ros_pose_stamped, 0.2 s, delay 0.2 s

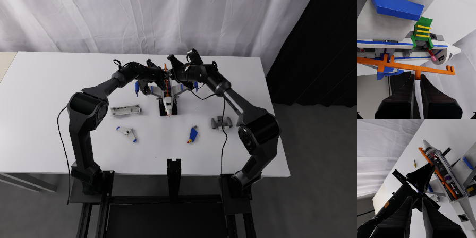R 396 -5 270, 54 56 -63, -33 -55 -77, 16. L 472 26 169, 50 -58 -64, 84 49 22, 8. Camera -191 -29 918, 49 -1 -87, 2 -100 2
right_pose: {position: {x: 0.3963, y: -0.0053, z: 0.2700}, orientation: {x: -0.859, y: 0.280, z: -0.189, w: 0.386}}
right_gripper: {position: 0.0161}
left_pose: {position: {x: 0.4719, y: 0.0259, z: 0.1689}, orientation: {x: 0.489, y: 0.763, z: -0.118, w: 0.406}}
left_gripper: {position: 0.0083}

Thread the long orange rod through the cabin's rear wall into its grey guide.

right_pose: {position: {x: 0.3964, y: -0.0054, z: 0.2701}, orientation: {x: -0.859, y: 0.279, z: -0.190, w: 0.386}}
right_gripper: {position: 0.0164}
left_pose: {position: {x: 0.4676, y: 0.0258, z: 0.1677}, orientation: {x: 0.490, y: 0.763, z: -0.118, w: 0.405}}
left_gripper: {position: 0.0000}
